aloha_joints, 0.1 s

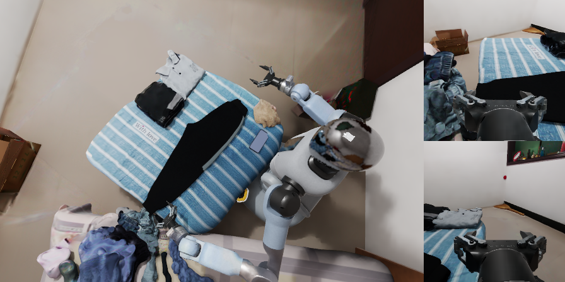R joints -83 66 44 117 25 -20 -7, 506 -318 161, 96 12 -25, 13 -99 0, 103. L joints 111 -40 -76 -93 -52 21 26, 371 631 104, 81 0 -59, 1 -100 1, 103. Camera 238 373 1414, 13 -16 -98, -74 -67 1
[1.943, -0.704, -1.323, -1.623, -0.899, 0.359, 0.456, 1.00, -1.450, 1.159, 0.762, 2.047, 0.444, -0.343, -0.130, 1.00]

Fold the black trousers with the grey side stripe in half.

[1.943, -0.688, -1.318, -1.572, -0.893, 0.345, 0.475, 1.00, -1.450, 1.160, 0.761, 2.046, 0.443, -0.342, -0.130, 1.00]
